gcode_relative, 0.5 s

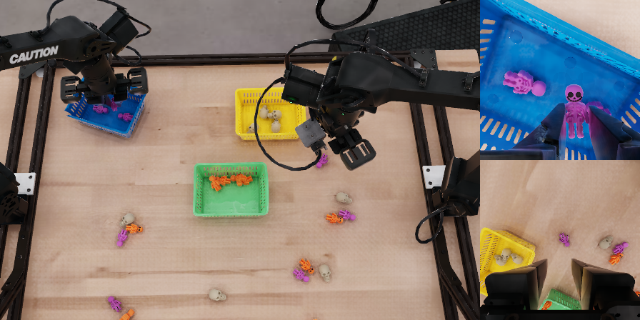R 110 -203 138, 7 -1 -100, -89 -45 -6, 29. L 239 258 48, -1 0 -100, 12 -99 0, 11. Camera -271 -28 1006, 36 0 -93, -2 -100 -1

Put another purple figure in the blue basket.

T1 G91 G1 X0.0 Y0.0 Z0.0 A0.0 B0.0 C0.0 S30.4
T2 G91 G1 X-0.2 Y0.0 Z-9.0 A0.0 B0.0 C0.0 S0.0
